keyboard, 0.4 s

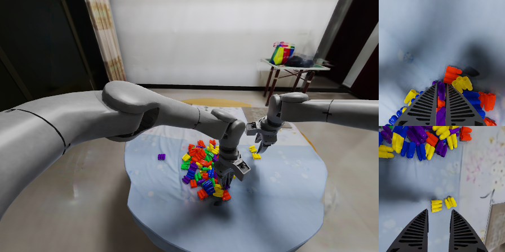R 364 564 594, 11 93 34, 6 -35 94, 54. L 163 632 413, 8 100 0, -84 7 -54, 19. Base. Camera 664, 0 58 81, 100 0 0

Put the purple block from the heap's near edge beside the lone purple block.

R> a1 L> d1 s2 x19
